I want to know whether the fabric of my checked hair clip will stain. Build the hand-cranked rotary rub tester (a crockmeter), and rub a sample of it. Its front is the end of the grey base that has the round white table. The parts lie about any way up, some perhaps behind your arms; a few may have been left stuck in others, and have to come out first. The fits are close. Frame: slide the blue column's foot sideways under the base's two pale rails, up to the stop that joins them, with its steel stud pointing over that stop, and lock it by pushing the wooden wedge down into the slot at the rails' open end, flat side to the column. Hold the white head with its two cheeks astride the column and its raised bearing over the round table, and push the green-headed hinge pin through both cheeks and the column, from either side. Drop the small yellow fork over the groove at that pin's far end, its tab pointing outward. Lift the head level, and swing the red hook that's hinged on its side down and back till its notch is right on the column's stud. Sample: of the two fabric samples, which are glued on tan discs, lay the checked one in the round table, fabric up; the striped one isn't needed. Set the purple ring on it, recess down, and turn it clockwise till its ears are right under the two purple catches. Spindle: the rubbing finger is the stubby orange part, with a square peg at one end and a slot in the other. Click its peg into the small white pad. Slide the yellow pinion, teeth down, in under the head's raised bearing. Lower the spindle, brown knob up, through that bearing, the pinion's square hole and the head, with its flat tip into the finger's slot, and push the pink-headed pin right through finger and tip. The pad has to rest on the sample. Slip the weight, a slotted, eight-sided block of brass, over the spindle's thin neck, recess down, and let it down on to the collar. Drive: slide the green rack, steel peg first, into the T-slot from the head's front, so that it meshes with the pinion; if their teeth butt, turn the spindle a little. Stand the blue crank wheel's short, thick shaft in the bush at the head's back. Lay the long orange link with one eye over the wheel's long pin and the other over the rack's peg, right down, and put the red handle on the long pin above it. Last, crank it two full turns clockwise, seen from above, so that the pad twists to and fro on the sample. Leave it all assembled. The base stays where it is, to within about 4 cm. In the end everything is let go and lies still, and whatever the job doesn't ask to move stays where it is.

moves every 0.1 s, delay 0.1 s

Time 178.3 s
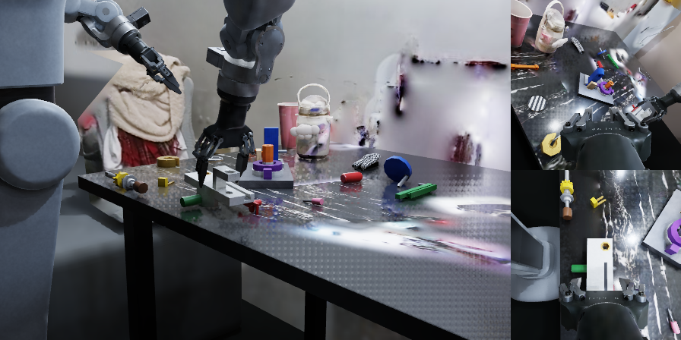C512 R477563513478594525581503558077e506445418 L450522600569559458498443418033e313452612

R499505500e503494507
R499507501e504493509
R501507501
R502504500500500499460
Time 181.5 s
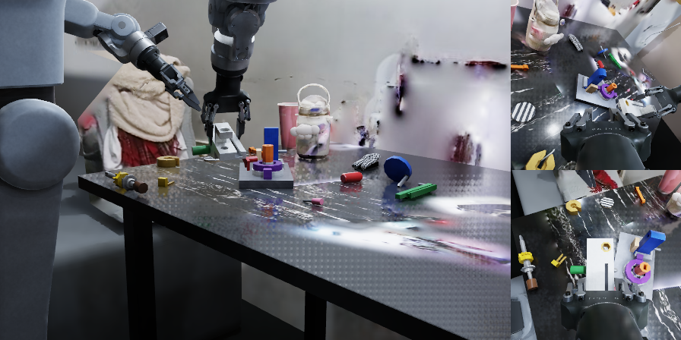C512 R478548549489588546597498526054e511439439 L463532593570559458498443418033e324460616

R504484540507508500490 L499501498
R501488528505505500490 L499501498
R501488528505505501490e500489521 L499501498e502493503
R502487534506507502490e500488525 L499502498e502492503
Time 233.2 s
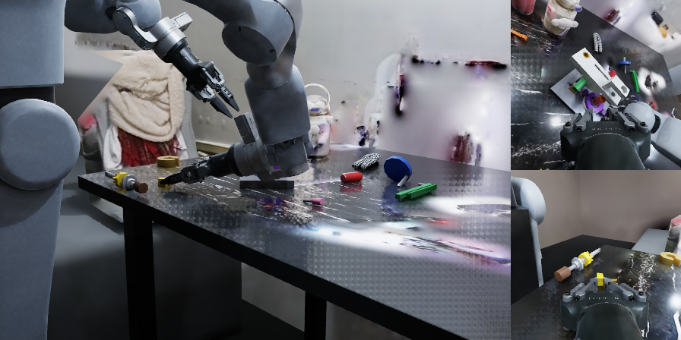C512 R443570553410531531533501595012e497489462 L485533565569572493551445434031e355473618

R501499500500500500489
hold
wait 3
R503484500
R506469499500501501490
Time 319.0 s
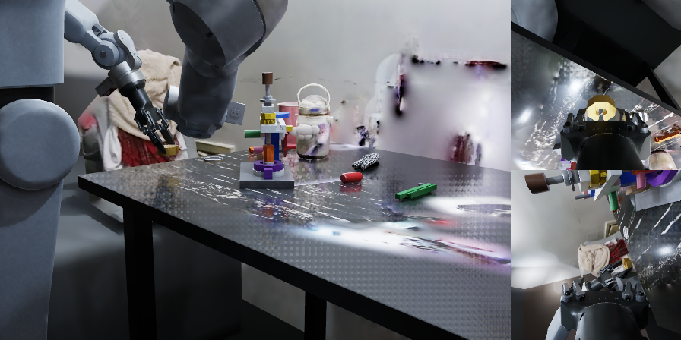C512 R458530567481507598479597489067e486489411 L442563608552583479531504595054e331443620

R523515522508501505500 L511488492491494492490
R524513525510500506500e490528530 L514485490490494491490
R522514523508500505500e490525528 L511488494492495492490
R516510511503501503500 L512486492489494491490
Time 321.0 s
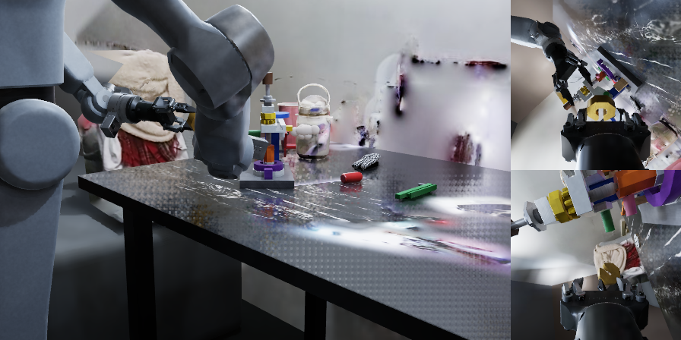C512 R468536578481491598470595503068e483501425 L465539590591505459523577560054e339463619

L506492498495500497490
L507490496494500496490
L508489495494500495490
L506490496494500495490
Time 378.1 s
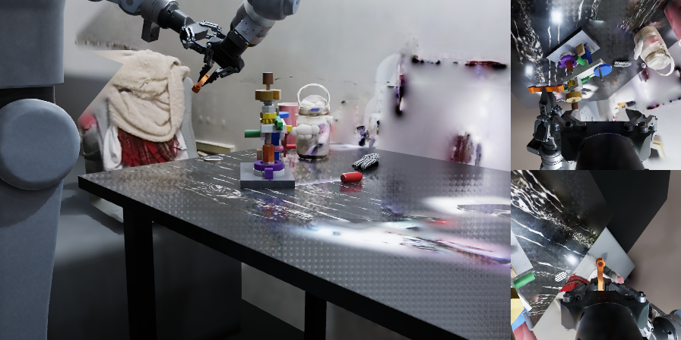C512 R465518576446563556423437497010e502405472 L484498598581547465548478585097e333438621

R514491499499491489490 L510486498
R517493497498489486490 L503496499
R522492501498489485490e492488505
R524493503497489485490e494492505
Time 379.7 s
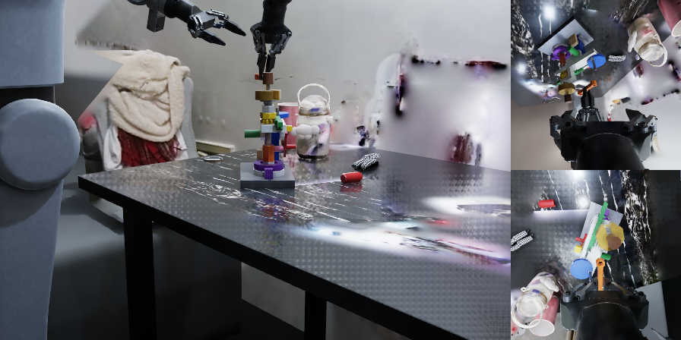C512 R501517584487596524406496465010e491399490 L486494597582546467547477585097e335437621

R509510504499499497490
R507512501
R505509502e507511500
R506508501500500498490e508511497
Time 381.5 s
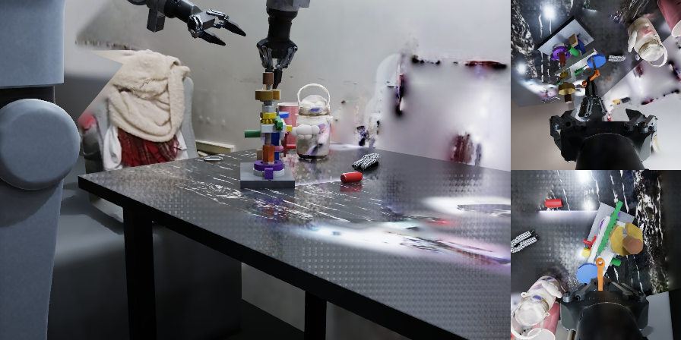C512 R505526585489597521408498462011e493407494 L486494597582546467547477585097e335437621

R501503501
R500503501
R501504500
R501505500
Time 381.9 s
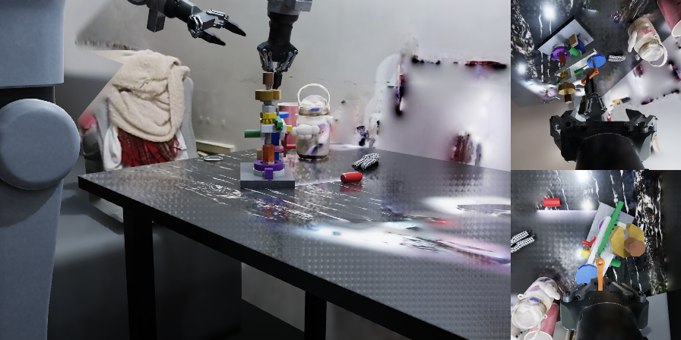C512 R505528585488597521408497462011e494409494 L486494597582546467547477585098e335437621

R501506500
R501505500
R501505500
R502507500e505509498
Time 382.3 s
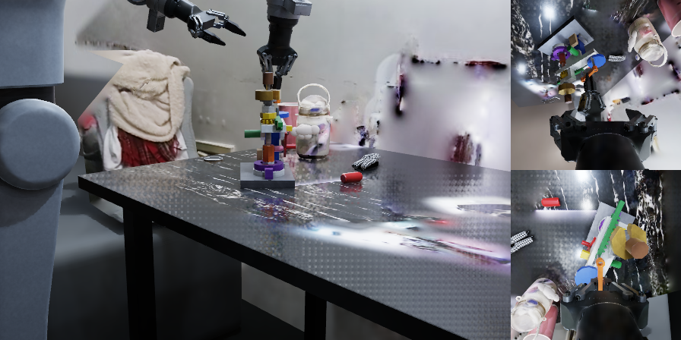C512 R505530585488597521408497462011e495411494 L486494597582546467547477585098e335437621

R501506500e505509497
R500502501
hold
hold
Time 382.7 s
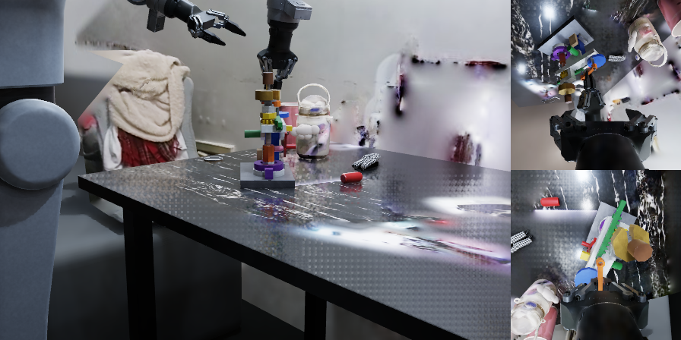C512 R505532586488597521408497462011e496413493 L486494597582546467547477585098e335437621

hold
R501501500
R501503500
R501505500
R501506500
R501507500
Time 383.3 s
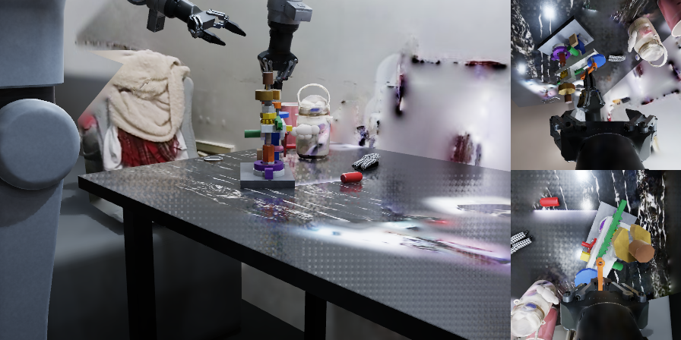C512 R505533586488597521408497462011e496414494 L486494597582546467547477585098e335437621

R501508500
R501507500
R501507500
R501507500
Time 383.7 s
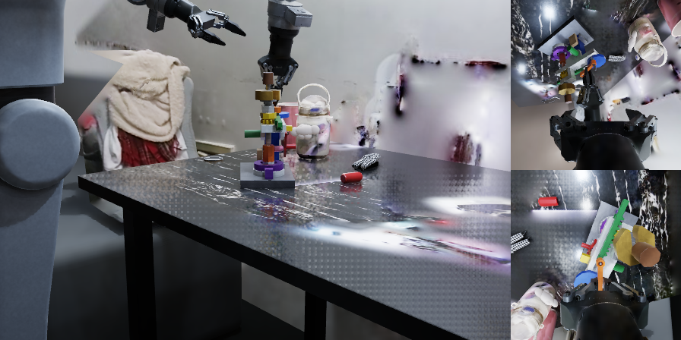C512 R505536585488597521407497462011e497416494 L486494597582546467547477585098e335437621

R500506500
R500503500e503506498
Re503505498
hold
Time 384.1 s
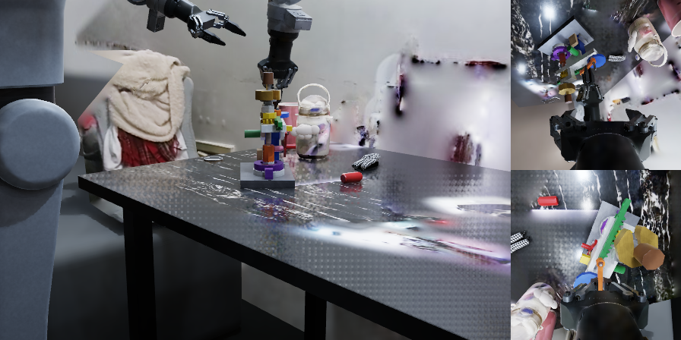C512 R505537586488597521408497462010e497417494 L486494597582546467547477585098e335437621

hold
hold
R501501500500501500514
R501501500500501500507
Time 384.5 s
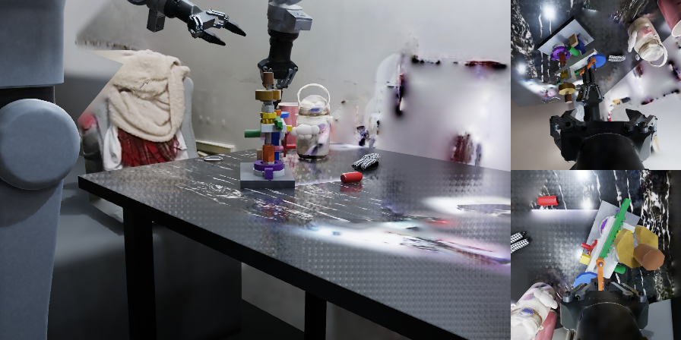C512 R505537586488597521408497462011e497417494 L486494597582546467547477585098e335437621

hold
hold
hold
hold
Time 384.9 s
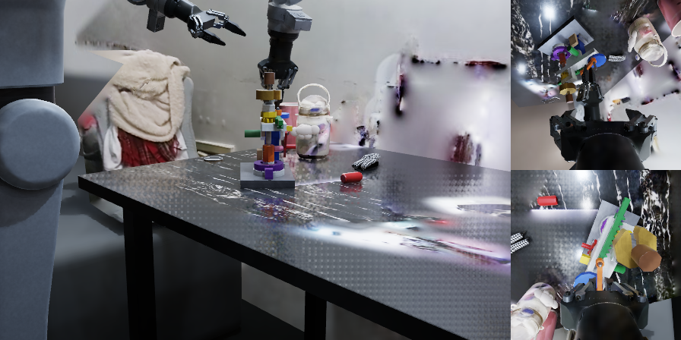C512 R505537586488597521407497463017e497417493 L486494597582546467547477585098e334437621

R503489497 L487494505
R505477495 L473489509
R507469496500501499500 L468486513
R517476502500506498500 L469486510
R525484507500510498500 L469485511
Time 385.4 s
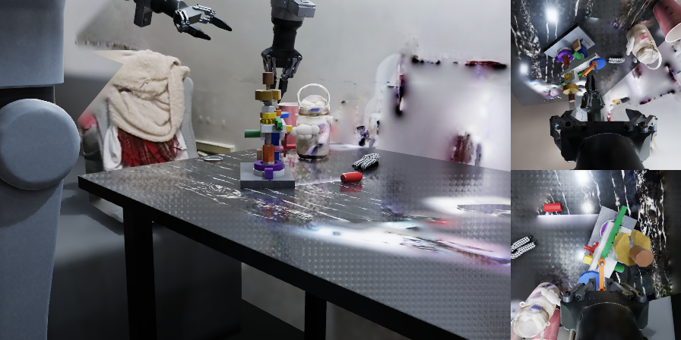C512 R508530584489597521406497465017e497413491 L476490601582546467547478585098e324437618

R531488510500512497500 L469485511
R533492509500515497529 L482491507
R534495508500518497529 L495497502
R533498505501519497520e496502508
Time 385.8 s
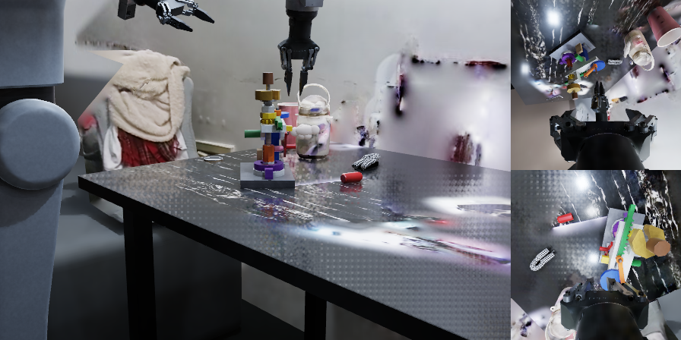C512 R521526586498598521401501485033e497414492 L467486604582546467547478586098e314439613

R530500505501518496505e490494513
R531502499500518495500
R530501498501518495500
R528504495502518495500
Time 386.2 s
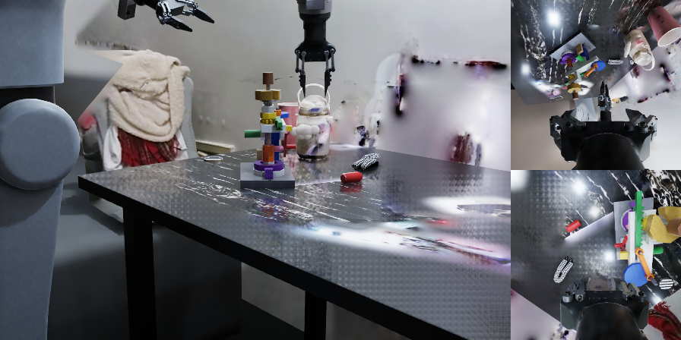C512 R535528586509597521402506517045e495414496 L466486604582546467547477585098e314439613

R524506495503518496500
R517510492503518497500
R514513490504518497500
R511515489504518498500
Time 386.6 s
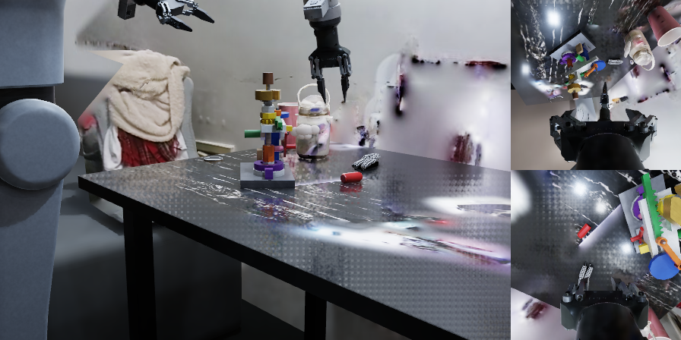C512 R544532582522595521411510544045e496415495 L466486604582546467547477585098e314439613

R509517487504518498500
R507519485505517497500
R504520483506517497500e514512482
R501523480506517498500e516517479
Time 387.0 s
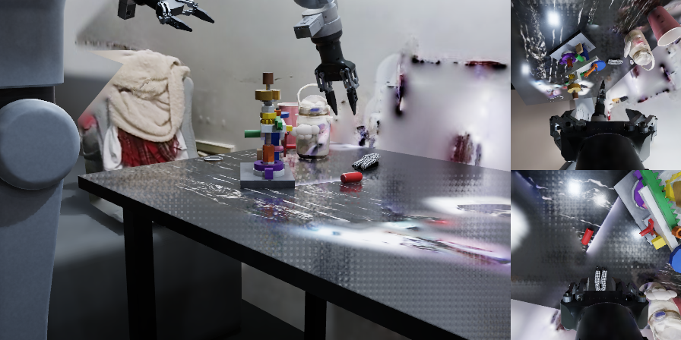C512 R549538577531593521424511565045e499418491 L466486604582546467547477585098e314439613

R496526480507517499500
R494527479507516498500
R492525479506514498500
R492519484504510499500e509517485
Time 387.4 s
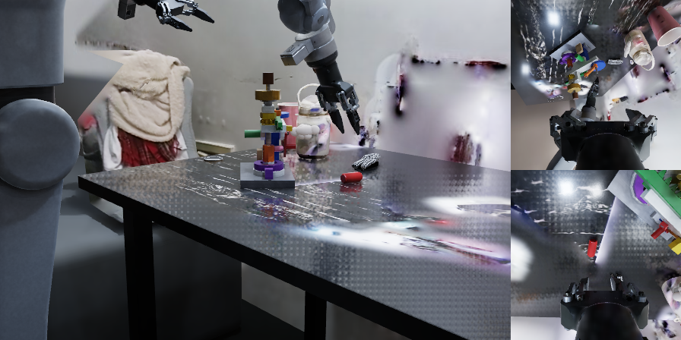C512 R550548568540589521443507582045e504424484 L466486604582546467547477585098e314439613

R494516490503506500500e508518488
R496514495503505500500
R498512495502504499500
R497510497502503500500
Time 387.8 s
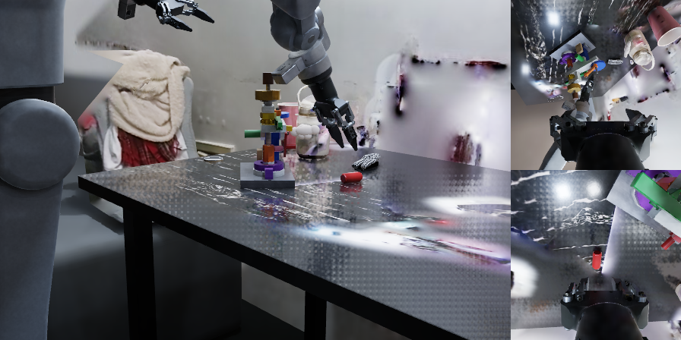C512 R548556562544588520453504588045e507430480 L466486604582546467547477585098e314439613

R498508497502503500500
R499506498e503510494
R499505499502502500500e503510494
R499505499
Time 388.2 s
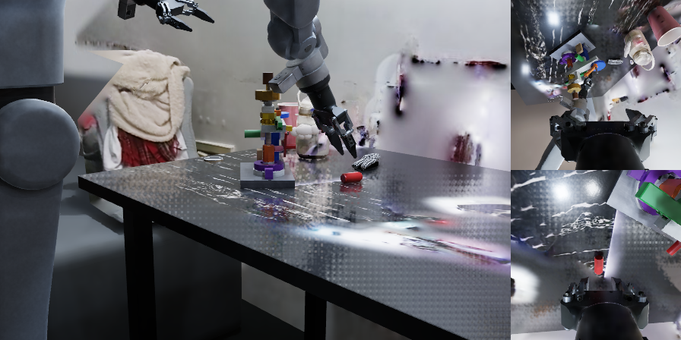C512 R548559561545587520455503589045e507433479 L466486604582546467547477585098e314439613

R498505499501502499500
R499503500
R498502502
R499499503
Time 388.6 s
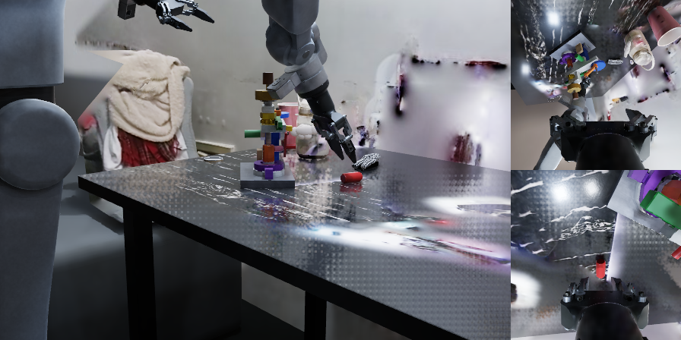C512 R548561559545587519458502590045e508435478 L466486604582546467547477585098e314439613

R500498503
R500498503
R500498503
R500498503
R500498503
R500498502
R500498501e501502496
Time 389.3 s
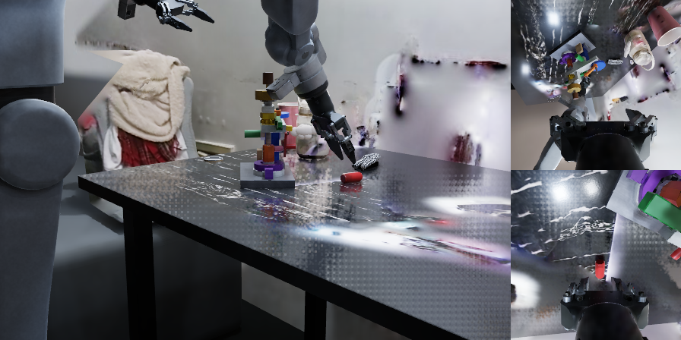C512 R548561560546587519457502590045e508435478 L466486604582546467547477585098e314439613

R501498501
hold
hold
hold
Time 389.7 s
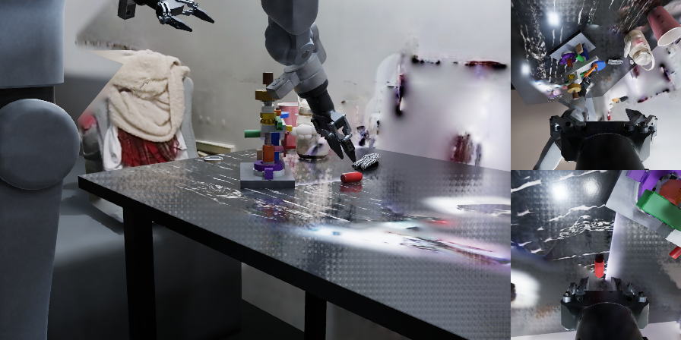C512 R548560560546587520457502590045e508436478 L466486604582546467547477585098e314439613

hold
R505510502500499500500
R508518504499498500500
R507518502
R507513503
R507511503
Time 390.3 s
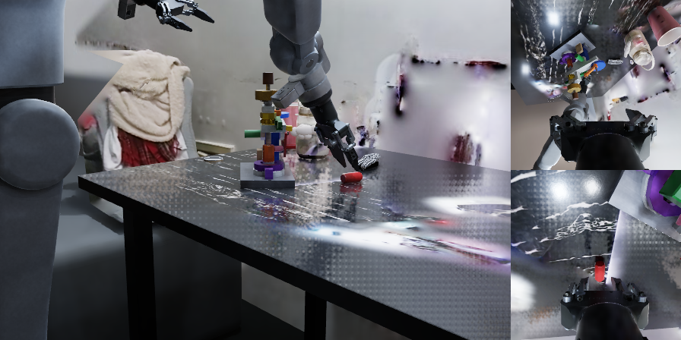C512 R550566561545587520456503590045e507440480 L466486604582546467547477585098e314439613

R506510502
R504508502e500513499
R503506502e500512498
R503507502
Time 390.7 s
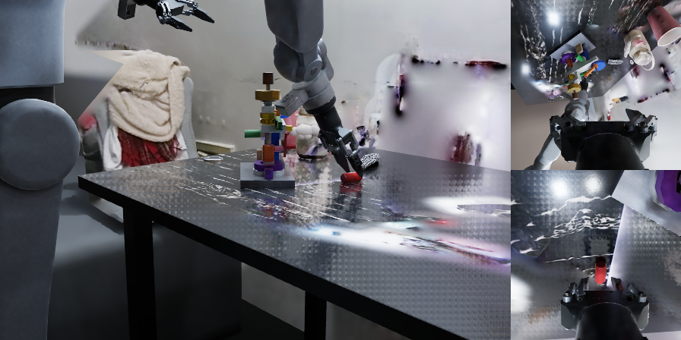C512 R552570562545587520455503589045e507444481 L466486604582546467547477585098e314439613

R504506502
R503506503
R502505502
R501502501500500500460
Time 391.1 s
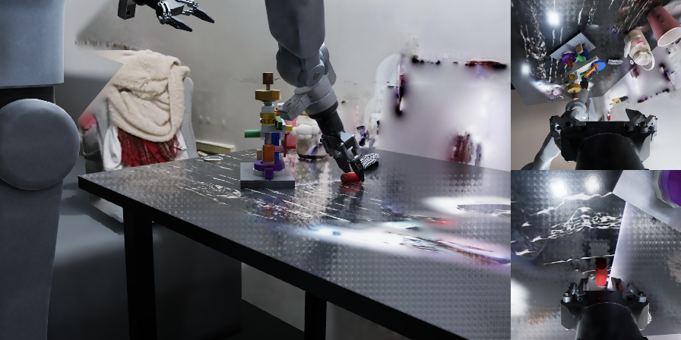C512 R553572563545587520456503590045e506447481 L466486604582546467547477585098e314439613

R500500501500500500460
R500500501500499500466e501503497
R500500501500499500479e501503497
R500500500500501500479
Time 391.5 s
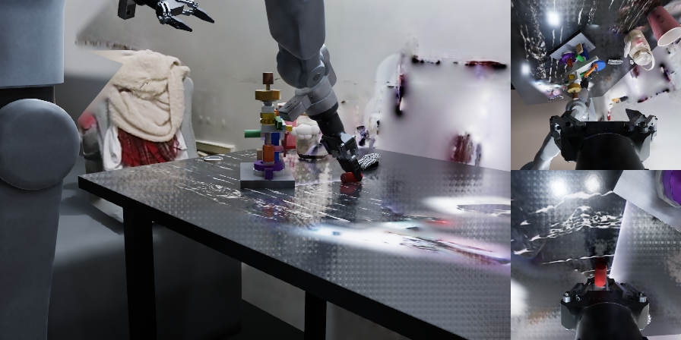C512 R554573563545587520455503589022e506448481 L466486604582546467547477585098e314439613

R500500500500501500479
hold
hold
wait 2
R499485503501500501490 L506511501499505503460
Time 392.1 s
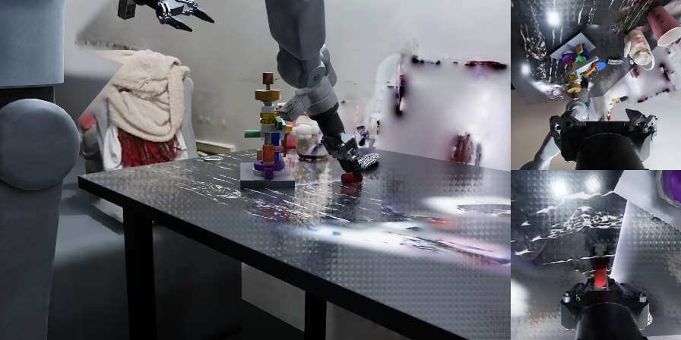C512 R554573563545587519456503590022e507447480 L466486604582546467547477585098e317438614

R499470506501500502490 L511523502498510507460
R502473506 L509520507499506506460
R501476513505503504490 L508517510499505505469
R497477518507506508490 L509521505498508507481
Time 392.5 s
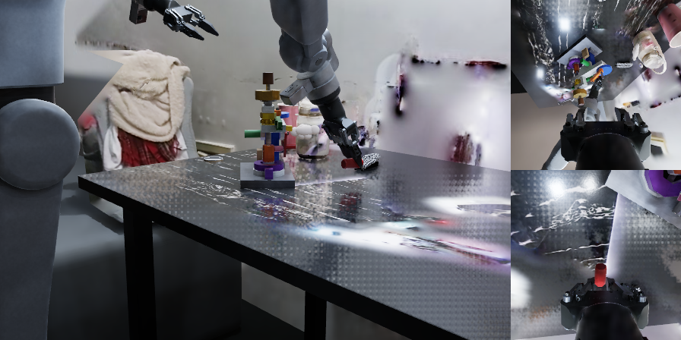C512 R553564565543588521457500590022e507443479 L470492604575551457558482580052e325437618

R502473520507506507490 L509520507498507506491
R501474521508507508490e502499494 L510522509498507507500
R497474522509509510490e502502492 L512527509498509509500
R498482515507506507490 L510519507499506505500
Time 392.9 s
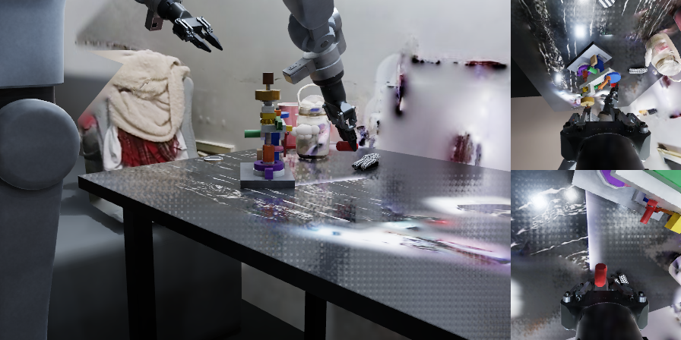C512 R551554575533590528469483593022e508442477 L474502604560557444572492569038e341436622

R495483515506506508490 L509520511498506505500e534507504
R490480518508508512490 L510526507497510509500
R489474523509509513490 L512517507499506505500
R489475520508510513490 L506504510
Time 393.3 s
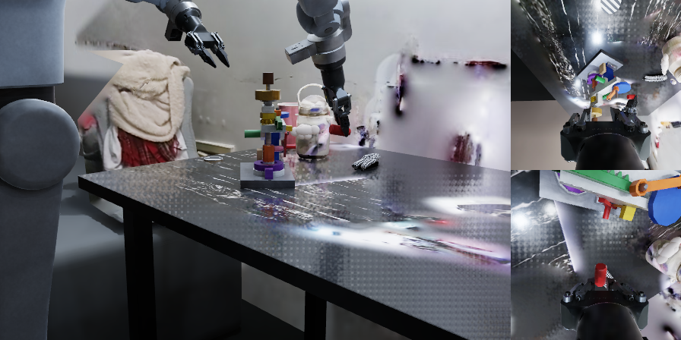C512 R546546582521591534483469593022e509442476 L478510605549560437579500561038e356437624

R488475520508510514490 L500500506
R486477519508510514490
R484480517507510514490
R482482516506509515490
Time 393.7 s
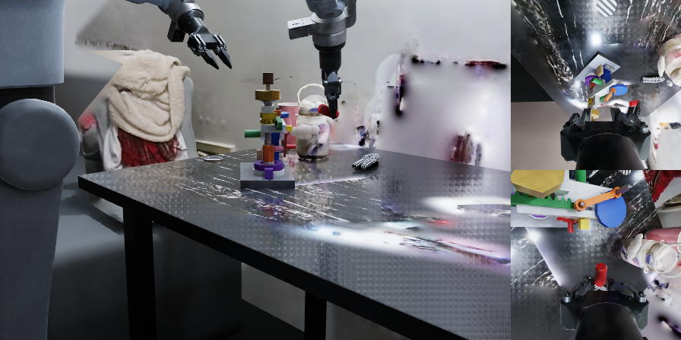C512 R541538589510590542501458591022e509443476 L477510607550560438579499562038e357437624

R481482515505509515490
R480483514505509515490
R476485514505509516490
R475487511504509516490
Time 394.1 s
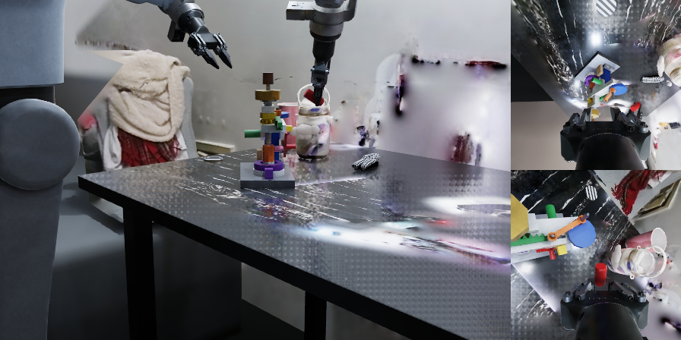C512 R530530596493587549526454585022e509445475 L477510607550560438578499562038e357437624

R475488509503509516490
R473488509503508516490
R470489508502508516490
R468491507501508517490
